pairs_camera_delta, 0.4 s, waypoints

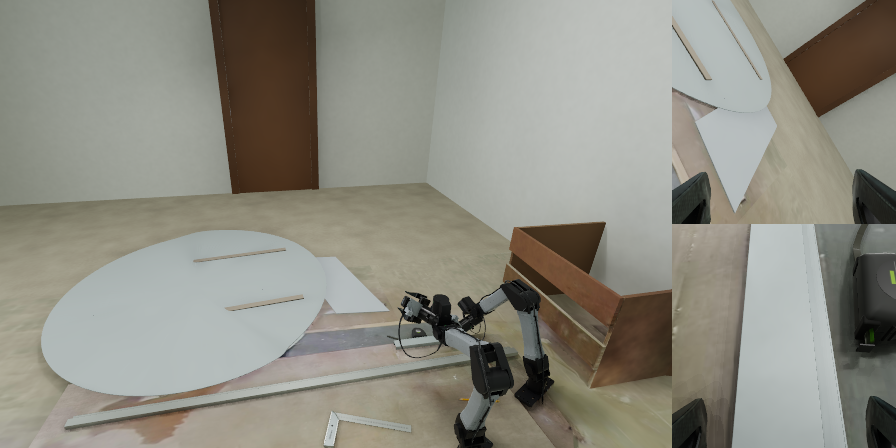R 527 547 1686, -79 60 13, -14 -38 91, 77. L 279 315 1432, -61 -27 74, 42 -91 1, 70. Camera 1242, 0 -92 -40

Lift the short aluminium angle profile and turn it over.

R: position x=+0 y=+0 z=+0 rotation rx=+0.1 ry=-0.5 rz=-0.4 grip=-4 | L: position x=+0 y=+1 z=+0 grip=-1
